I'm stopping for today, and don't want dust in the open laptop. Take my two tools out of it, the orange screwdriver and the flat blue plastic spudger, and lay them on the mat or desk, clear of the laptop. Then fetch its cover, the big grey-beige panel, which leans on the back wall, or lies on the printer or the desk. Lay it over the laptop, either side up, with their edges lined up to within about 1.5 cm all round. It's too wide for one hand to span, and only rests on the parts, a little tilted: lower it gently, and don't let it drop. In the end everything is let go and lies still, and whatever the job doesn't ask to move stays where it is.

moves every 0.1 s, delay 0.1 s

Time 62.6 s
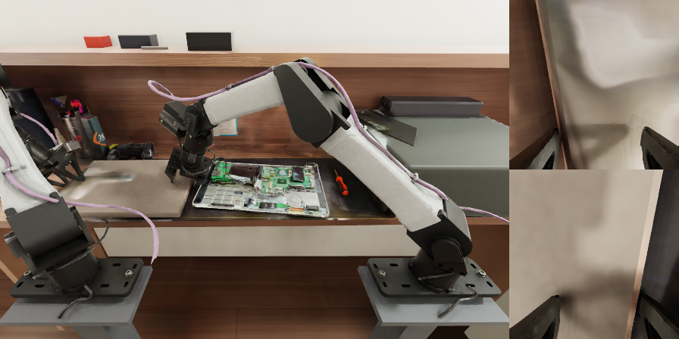C532 R450602389460590519592539510054 L374600386544588517590457493055

R491498498501498503500 L506499499499500497500
R491498498501498503500 L506499499499500497500
R488493498501498503500 L506498499499500497500
R486489498501498503500 L507497498499500497500
R483482497501498503500 L507493498499500497500
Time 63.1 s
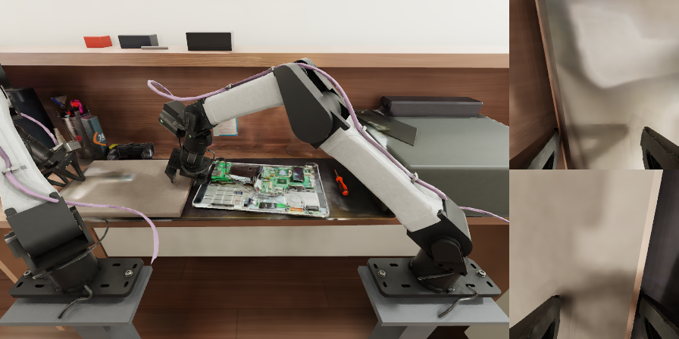C532 R450602389461590519592538510054 L374600387544588517590457492055

R481474496501498504500 L507489497499500497500
R479464495501498506500 L508481496499500497500
R478455494501497507500 L508475496499500497500
R477447493502497509500 L507470496499500497500
